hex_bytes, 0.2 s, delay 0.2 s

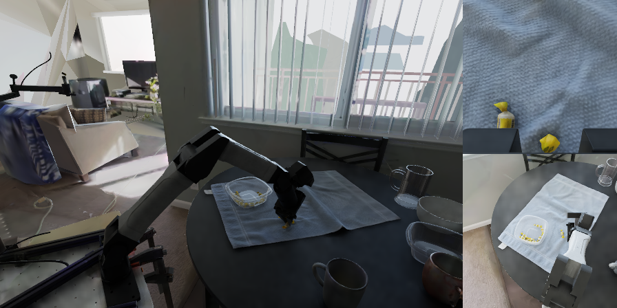R 202 561 679, 37 82 44, 75 1 -66, 11. Camera 587, 0 40 92, 100 0 0

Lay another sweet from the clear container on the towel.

7FF80780780180A7FBE14
